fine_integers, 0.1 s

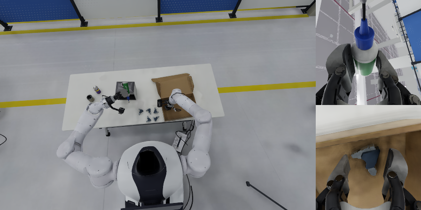R 512 -163 24, 2 28 -96, 100 -8 0, 58. L 509 138 384, 37 -92 15, 50 6 -86, 36. Camera 2 -45 1335, 38 -3 -93, -8 -100 -1
51160,-16294,2354,-21582,-19856,-3101,5842,50869,13821,38438,1161,17056,-17898,3574

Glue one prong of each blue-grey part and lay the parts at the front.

50882,-16358,1483,-21561,-19859,-2993,5592,50859,13808,38439,1166,17072,-17890,2246
